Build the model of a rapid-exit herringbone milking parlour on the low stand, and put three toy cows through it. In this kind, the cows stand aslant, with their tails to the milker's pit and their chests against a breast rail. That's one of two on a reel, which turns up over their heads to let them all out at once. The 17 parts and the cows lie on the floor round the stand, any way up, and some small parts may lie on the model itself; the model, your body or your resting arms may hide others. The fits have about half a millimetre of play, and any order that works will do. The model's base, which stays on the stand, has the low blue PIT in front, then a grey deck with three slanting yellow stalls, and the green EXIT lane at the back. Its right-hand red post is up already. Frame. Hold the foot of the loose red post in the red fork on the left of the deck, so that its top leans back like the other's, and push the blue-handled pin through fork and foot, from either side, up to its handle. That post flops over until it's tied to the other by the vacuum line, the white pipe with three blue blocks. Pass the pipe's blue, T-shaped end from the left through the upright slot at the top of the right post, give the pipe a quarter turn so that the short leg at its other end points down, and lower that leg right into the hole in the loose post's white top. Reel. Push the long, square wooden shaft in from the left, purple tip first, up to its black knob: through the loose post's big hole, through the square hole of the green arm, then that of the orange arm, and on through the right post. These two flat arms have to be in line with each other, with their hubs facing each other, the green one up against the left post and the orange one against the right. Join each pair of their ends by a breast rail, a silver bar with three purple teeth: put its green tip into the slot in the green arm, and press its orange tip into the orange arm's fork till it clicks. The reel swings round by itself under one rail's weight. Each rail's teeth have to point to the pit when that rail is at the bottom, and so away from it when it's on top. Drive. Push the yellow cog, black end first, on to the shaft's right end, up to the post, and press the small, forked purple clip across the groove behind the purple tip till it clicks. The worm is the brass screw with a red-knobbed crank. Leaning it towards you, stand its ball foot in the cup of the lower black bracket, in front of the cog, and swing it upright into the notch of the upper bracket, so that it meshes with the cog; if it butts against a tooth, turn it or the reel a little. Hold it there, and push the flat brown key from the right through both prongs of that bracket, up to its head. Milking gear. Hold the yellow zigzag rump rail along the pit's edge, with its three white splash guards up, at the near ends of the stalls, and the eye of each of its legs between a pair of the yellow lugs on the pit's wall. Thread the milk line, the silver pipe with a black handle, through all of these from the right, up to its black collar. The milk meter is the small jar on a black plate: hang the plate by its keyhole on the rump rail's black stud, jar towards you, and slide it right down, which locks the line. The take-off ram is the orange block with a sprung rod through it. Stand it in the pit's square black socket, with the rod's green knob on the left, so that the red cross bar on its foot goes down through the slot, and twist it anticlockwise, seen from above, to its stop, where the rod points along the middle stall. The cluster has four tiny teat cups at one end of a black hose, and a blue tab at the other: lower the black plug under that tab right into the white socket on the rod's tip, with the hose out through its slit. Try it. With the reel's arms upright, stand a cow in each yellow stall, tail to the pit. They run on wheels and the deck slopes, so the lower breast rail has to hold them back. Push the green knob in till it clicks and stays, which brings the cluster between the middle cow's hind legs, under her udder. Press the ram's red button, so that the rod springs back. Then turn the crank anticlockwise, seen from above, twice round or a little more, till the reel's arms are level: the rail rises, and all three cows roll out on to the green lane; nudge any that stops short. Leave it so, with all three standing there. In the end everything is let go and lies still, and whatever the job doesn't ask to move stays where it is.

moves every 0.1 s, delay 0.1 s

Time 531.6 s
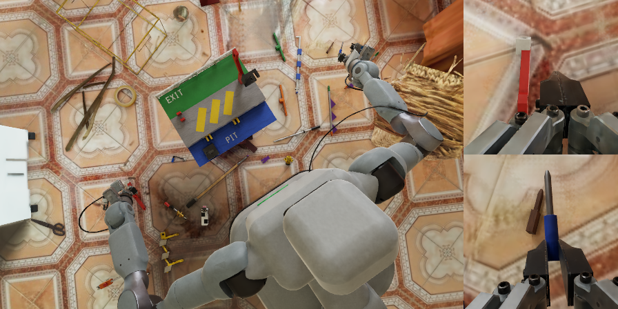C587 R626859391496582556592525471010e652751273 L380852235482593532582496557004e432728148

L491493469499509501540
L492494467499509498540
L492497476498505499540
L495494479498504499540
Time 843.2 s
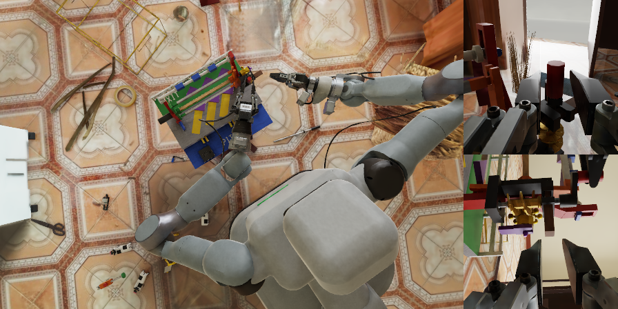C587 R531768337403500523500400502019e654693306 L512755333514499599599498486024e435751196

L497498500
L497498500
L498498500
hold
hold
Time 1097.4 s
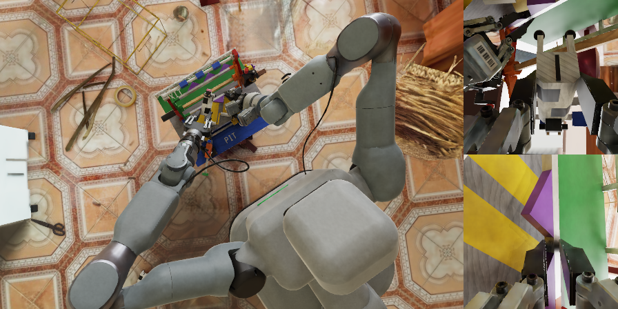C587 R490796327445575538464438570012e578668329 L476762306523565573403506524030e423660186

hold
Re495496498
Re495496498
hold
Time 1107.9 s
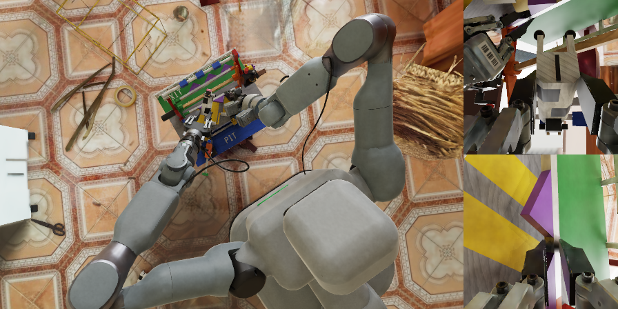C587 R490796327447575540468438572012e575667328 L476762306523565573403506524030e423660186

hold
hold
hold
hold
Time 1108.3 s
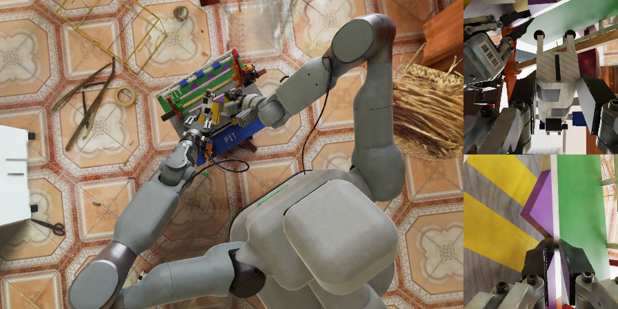C587 R490796327447575540468438572012e575667328 L476762306523565573403506524030e423660186

hold
hold
hold
hold
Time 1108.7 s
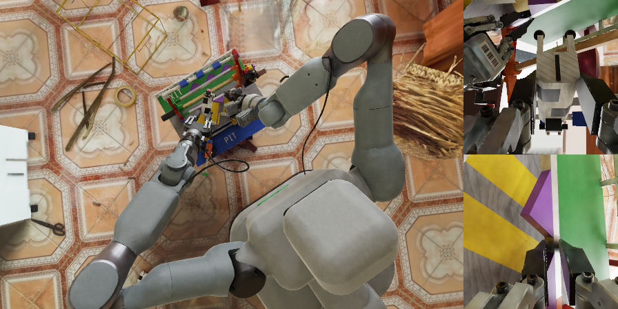C587 R490796327447575540468438572012e575667328 L476762306523565573403506524030e423660186

hold
hold
hold
hold
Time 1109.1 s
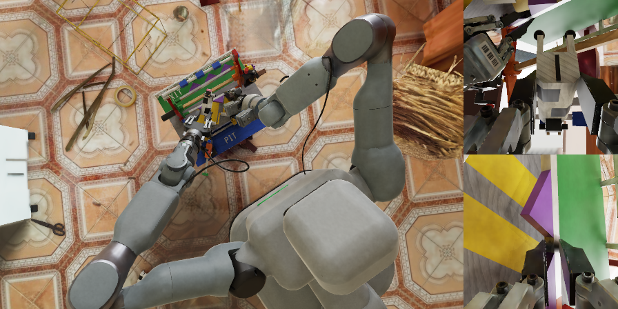C587 R490796327447575540468438572012e575667328 L476762306523565573403506524030e423660186

hold
hold
hold
hold
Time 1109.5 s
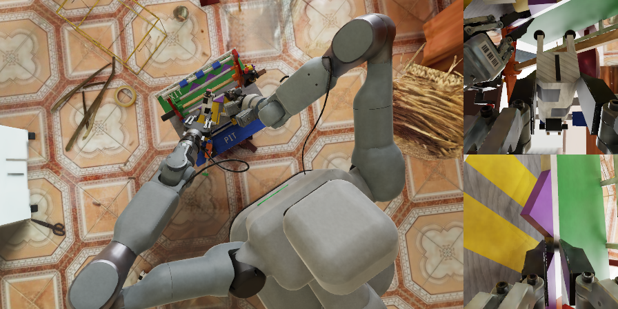C587 R490796327447575540468438572012e575667328 L476762306523565573403506524030e423660186

hold
hold
hold
hold
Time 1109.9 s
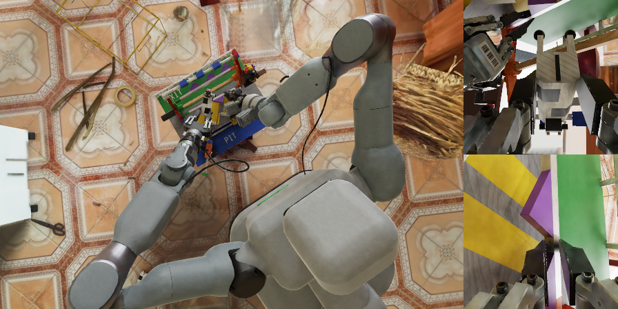C587 R490796327447575540468438572012e575667328 L476762306523565573403506524030e423660186

hold
hold
hold
hold
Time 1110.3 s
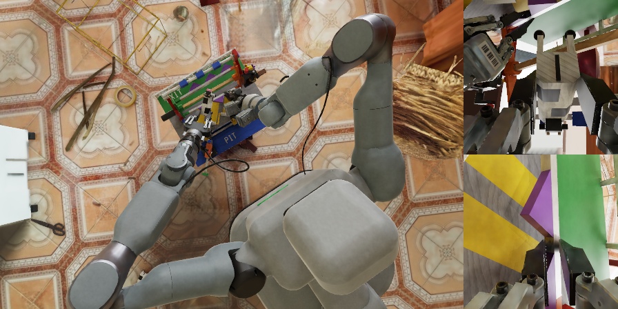C587 R490796327447575540468438572012e575667328 L476762306523565573403506524030e423660186

hold
hold
hold
hold
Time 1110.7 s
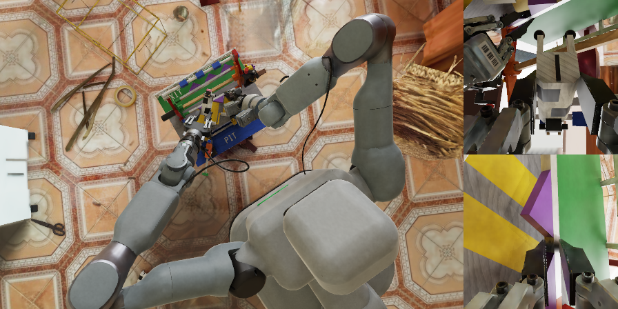C587 R490796327447575540468438572012e575667328 L476762306523565573403506524030e423660186

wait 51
R500499500499500499490
R500498500499500498490
R500496501499500497490
R500496501499499497490e491485492
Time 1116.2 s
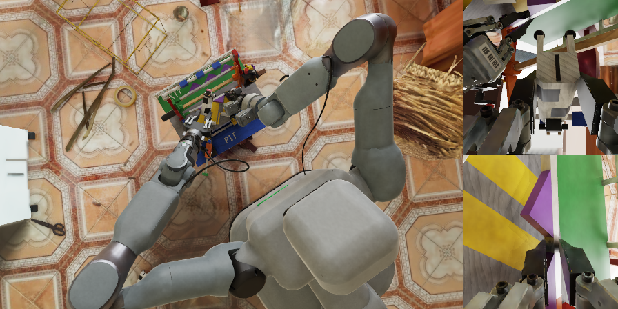C587 R491795327448576539466440572012e575665327 L476762306523565573403506524030e423660186

R499495502500499498490e489484491
R500495503501499497490
R500495503501500497490
R499495503501500497490
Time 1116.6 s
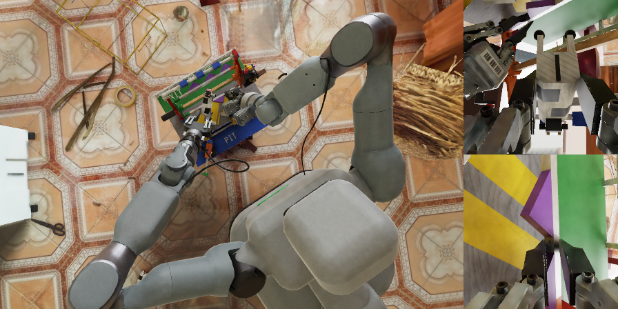C587 R491794327451578538463442572012e572660325 L476762306523565573403506524030e423660186

R497494503
R497493504501499499490
R497495503e496492495
R497497503e495495496
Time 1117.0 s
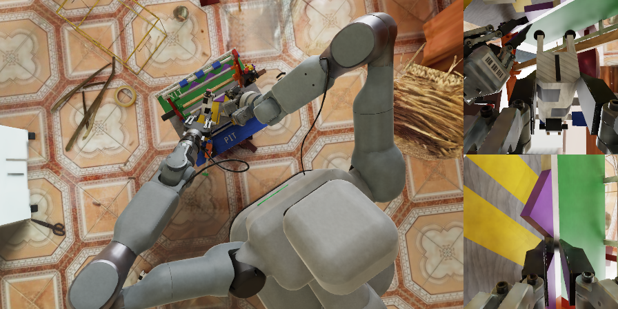C587 R491793327454580538461443572012e571658323 L476762306523565573403506524030e423660186

R498498503
R499498502
R499498502
R499498502
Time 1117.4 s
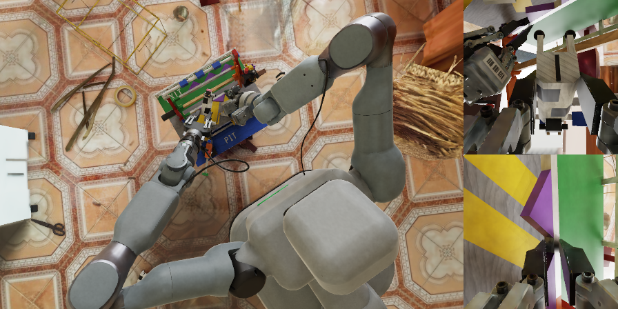C587 R491792327453580539460442571012e570657323 L476762306523565573403506524030e423660186

hold
hold
hold
hold
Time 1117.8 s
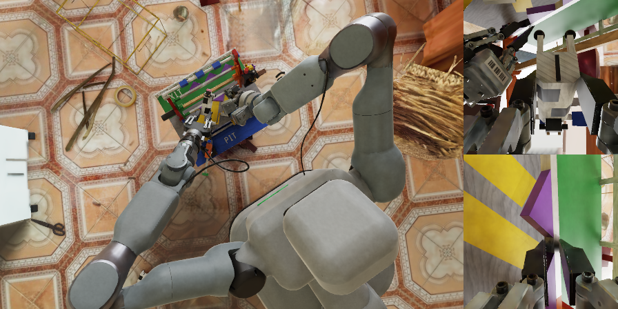C587 R491792328453580539460442571012e570657323 L476762306523565573403506524030e423660186

hold
hold
hold
hold
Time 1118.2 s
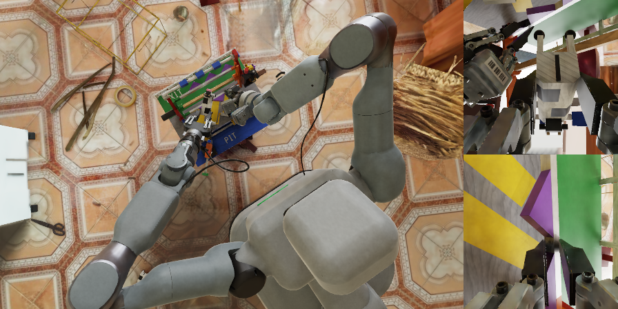C587 R491792328453580539461442571012e570657323 L476762306523565573403506524030e423660186

hold
hold
hold
hold
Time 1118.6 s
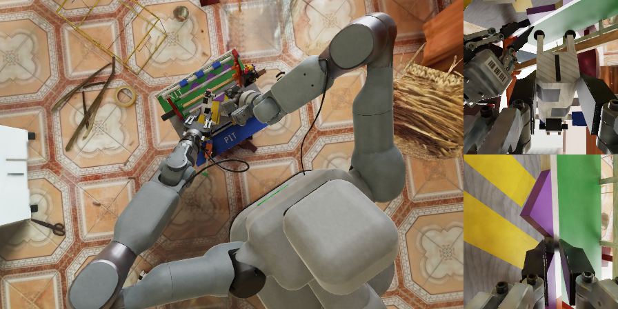C587 R491792328453580539461442571012e570657323 L476762306523565573403506524030e423660186

hold
hold
hold
hold
